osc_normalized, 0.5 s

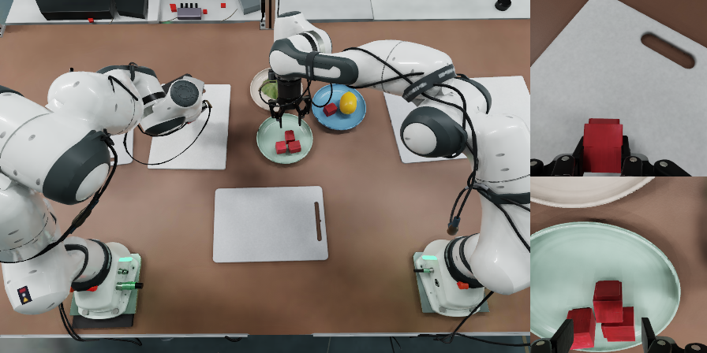R 466 -56 77, -46 -6 -88, 11 -99 1, 63. L 510 304 57, 36 21 -91, 51 -86 1, 32. Camera -92 26 1038, 36 1 -93, -1 -100 -1

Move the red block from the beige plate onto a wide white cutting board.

[-0.041, -0.009, -0.088, 0.014, 0.022, 0.001, -0.42, 0.001, 0.004, -0.002, -0.001, 0.001, 0.002, 0.99]
